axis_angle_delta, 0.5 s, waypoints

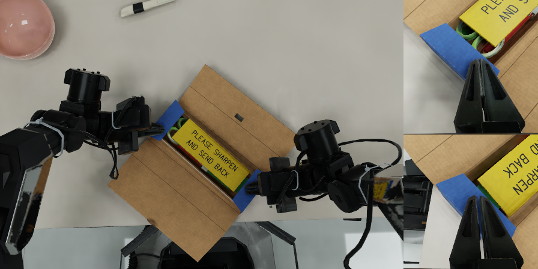R 247 -98 58, -4 77 -63, 100 5 0, 0. L 380 84 58, 1 -77 -63, -100 -1 -1, 0. Camera 202 5 909, 19 -1 -98, -7 -100 0

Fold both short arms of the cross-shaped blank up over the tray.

right position: 1.6 0.6 2.0; rotation: -0.98 0.22 -0.04 2.2
left position: -0.1 0.1 0.4; rotation: 0.51 0.86 0.01 1.4
